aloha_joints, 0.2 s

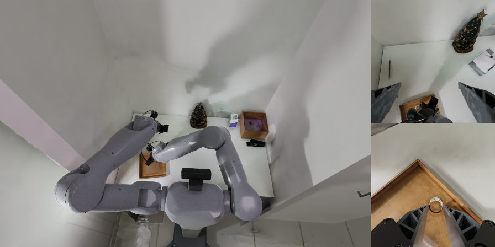R joints -160 110 146 -88 150 15 -31, 317 268 29, 27 38 -88, 82 -58 0, 20. L joints 74 56 -97 -131 -169 37 25, 364 205 311, 57 -5 -82, -12 -99 -2, 83. Camera -194 25 1187, 56 3 -83, 6 -100 0
[1.286, 0.983, -1.689, -2.278, -2.946, 0.647, 0.433, 1.00, -2.798, 1.928, 2.547, -1.530, 2.621, 0.268, -0.540, 0.24]

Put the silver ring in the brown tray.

[1.286, 0.983, -1.689, -2.278, -2.946, 0.647, 0.433, 1.00, -2.823, 1.922, 2.551, -1.529, 2.608, 0.265, -0.550, 0.10]
